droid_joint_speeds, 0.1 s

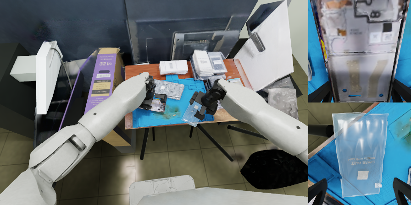R joints -16 -45 40 98 47 18 74, 490 -229 70, 7 12 -99, 60 79 14, 89. L joints 38 23 -62 -75 -42 25 79, 567 44 39, -1 0 -100, -95 32 1, 74. Torso joints -203. Base. Head -7 62. Camera 167 54 808, 46 -5 -89, -12 -99 0

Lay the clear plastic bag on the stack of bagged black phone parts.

[0.00, 0.00, 0.03, -0.07, 0.11, 0.00, -0.01, 0.00, 0.00, 0.02, 0.00, -0.01, -0.01, 0.01, -0.01, 0.22, 0.000, 0.000, 0.000, 0.00, 0.00, 0.00]
